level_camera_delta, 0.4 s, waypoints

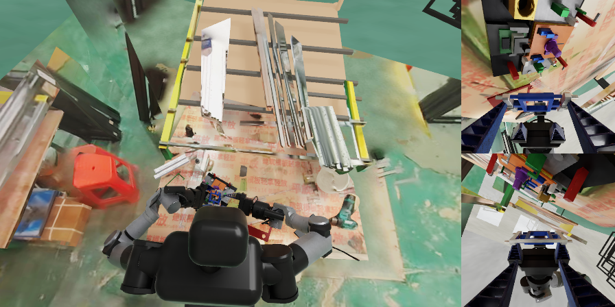R -16 1227 293, -92 20 33, -20 46 -86, 59. L -84 1244 317, 62 74 25, 20 -46 87, 86. Camera 1379, 1 91 42, 100 -1 0

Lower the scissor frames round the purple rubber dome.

R541495525540484479527 L500500500500500500487
